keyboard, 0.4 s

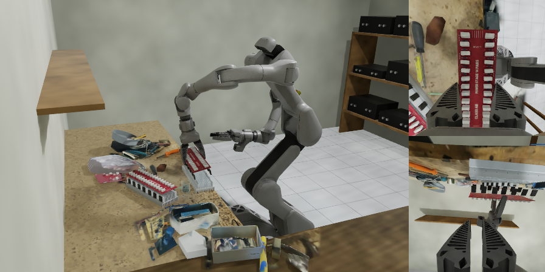R 54 715 1952, -94 -13 -33, 32 7 -94, 34. L -55 796 1799, 18 98 3, 94 -18 29, 105. Camera 915, 0 34 94, 100 0 0

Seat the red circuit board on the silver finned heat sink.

L> d2 f19 x6
